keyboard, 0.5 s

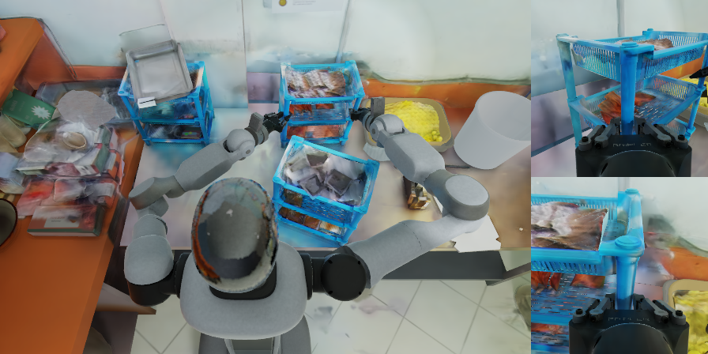R 361 969 902, -11 56 82, 99 0 13, 25. L 95 976 880, 61 30 74, 77 0 -63, 22. Camera 1193, 0 86 51, 100 0 0

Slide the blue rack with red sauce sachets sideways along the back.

R> d24 s2 e1 x25 L> d24 r2 w4 e1 x22
